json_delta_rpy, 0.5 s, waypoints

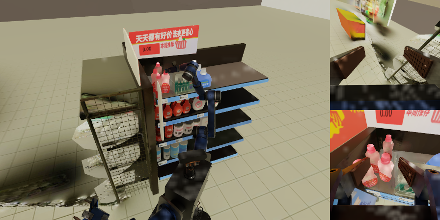R 399 -515 238, 77 -44 -47, -50 -87 0, 58. L 347 468 -88, 94 -1 -34, 10 -95 30, 75. Base. Head -47 0. Camera -210 579 847, 40 -67 -63, -86 -51 0

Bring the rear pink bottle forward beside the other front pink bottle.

{"right": {"position": {"x": 48.5, "y": -32.9, "z": -41.7}, "rotation": {"roll": -0.2, "pitch": 0.4, "yaw": 3.7}, "grip": 0.78}, "left": {"position": {"x": 0.1, "y": 0.1, "z": -0.2}}, "head": {"pan": 0.1, "tilt": 0.0}}
